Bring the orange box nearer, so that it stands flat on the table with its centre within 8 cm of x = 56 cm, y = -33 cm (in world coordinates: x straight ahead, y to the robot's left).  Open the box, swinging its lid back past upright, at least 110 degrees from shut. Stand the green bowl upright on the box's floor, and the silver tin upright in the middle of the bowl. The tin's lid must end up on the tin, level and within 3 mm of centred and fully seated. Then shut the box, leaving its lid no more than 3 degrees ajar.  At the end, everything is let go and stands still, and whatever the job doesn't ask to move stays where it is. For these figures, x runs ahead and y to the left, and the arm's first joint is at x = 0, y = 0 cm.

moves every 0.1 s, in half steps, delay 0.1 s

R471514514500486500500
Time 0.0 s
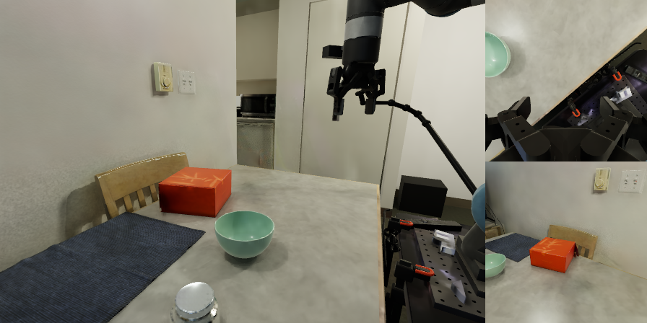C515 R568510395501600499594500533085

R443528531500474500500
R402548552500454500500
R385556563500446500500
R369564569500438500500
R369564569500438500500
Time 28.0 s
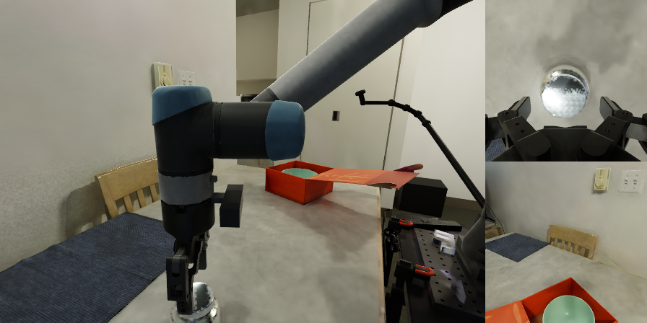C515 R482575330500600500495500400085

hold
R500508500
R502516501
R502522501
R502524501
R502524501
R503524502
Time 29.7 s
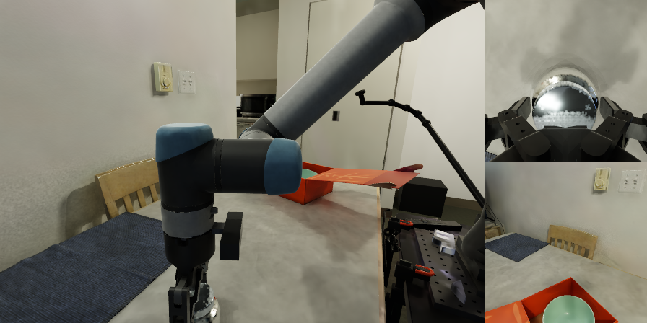C515 R482588330500600500495500400085

R504504501
R503502499
R502502501
hold
R502496501499500502460
R500490500499500502460
R504472508500500500460
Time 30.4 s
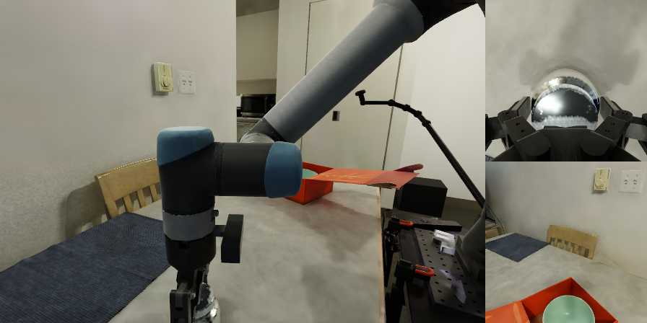C515 R482588330500600500495500400082

R507460514500500500460
R518432538500500500460
R526416558499500502460
R544422595
R555440615
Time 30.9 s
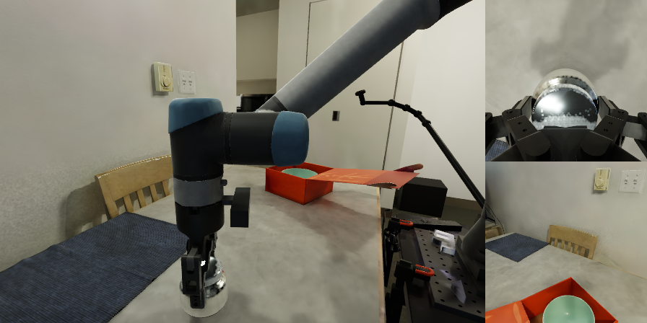C515 R487575340500600499495499400079

R565460633
R565466633
R567472637
R566472634
R565472636
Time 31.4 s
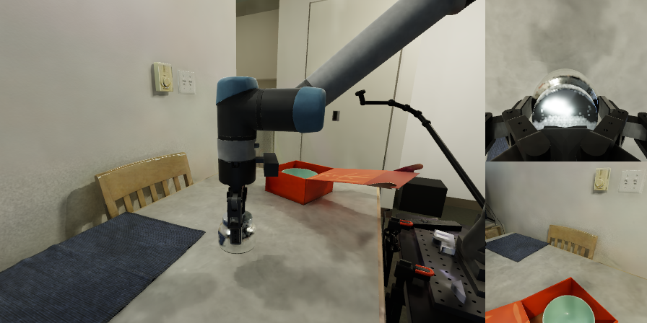C515 R502568370500600499494499400079

R566472634
R566472634
R566472634
R566472634
R568472635
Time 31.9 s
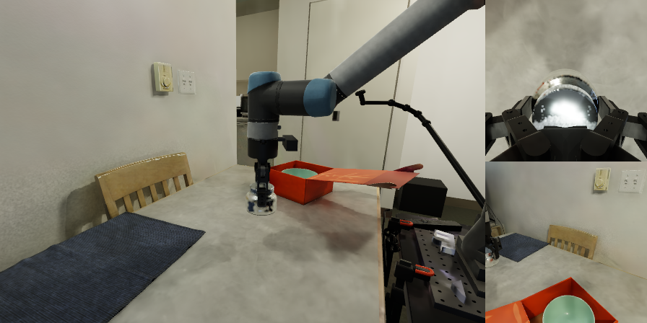C515 R517563400500600499494499400079

R569472633
R568472635
R566472634
R565472636
R565476636
